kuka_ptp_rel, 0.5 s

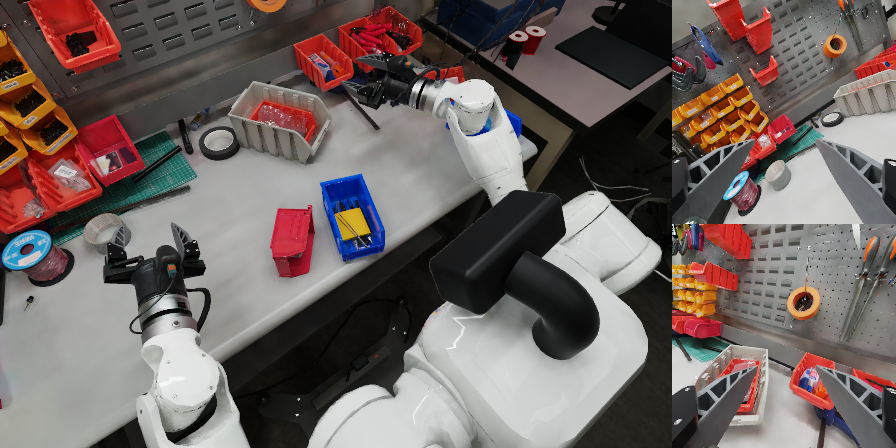R joints -76 -61 108 -101 12 26 38, 612 -313 210, 94 33 -4, 33 -92 22, 74. L joints 111 -47 -113 -132 -19 21 -14, 504 260 221, 96 -28 -5, -27 -82 -51, 74. Camera 20 238 781, 42 -35 -84, -64 -77 -1

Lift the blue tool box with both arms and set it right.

R: PTP_REL {A1 0.35, A2 15.00, A3 -2.90, A4 2.63, A5 -0.27, A6 -10.39, A7 17.73}
R: GRIP(64.3)
L: PTP_REL {A1 7.95, A2 8.24, A3 -3.18, A4 -0.69, A5 12.99, A6 -17.32, A7 -7.63}
L: GRIP(64.5)
